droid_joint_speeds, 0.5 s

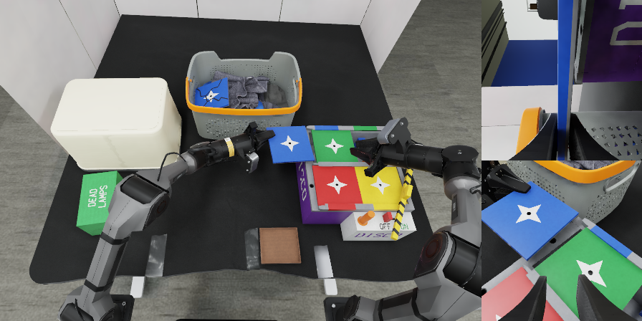R joints -30 97 -74 58 70 -99, 397 -328 237, 54 62 -57, 75 -66 -1, 22. L joints -27 143 -101 56 -48 48, 493 -112 150, 39 -92 -6, -1 7 -100, 7. Camera -4 -7 857, 50 -2 -87, 1 -100 2

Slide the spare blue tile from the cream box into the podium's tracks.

[0.00, 0.00, 0.00, 0.00, 0.00, 0.00, 0.78, 0.00, 0.07, 0.00, -0.06, -0.04, 0.08, 1.00]
